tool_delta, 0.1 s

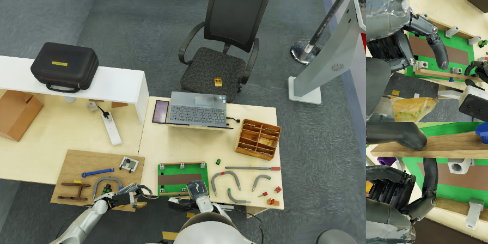R 49 1262 250, -8 99 14, -30 -16 94, 8, tips 30 116 121, 18 131 130, 2 107 74, -19 110 78, -39 109 74. L -144 1136 198, 85 32 -42, -39 -16 -91, 39, tips 55 -108 117, 60 -153 130, 28 -105 68, 7 -114 72, -12 -119 68. Camera 1320, 1 89 46, 100 -1 0

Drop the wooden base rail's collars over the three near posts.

R500499505499500500492t500500500i500500500r500500500 L500500500500500500504t500500500i500500500r500500500
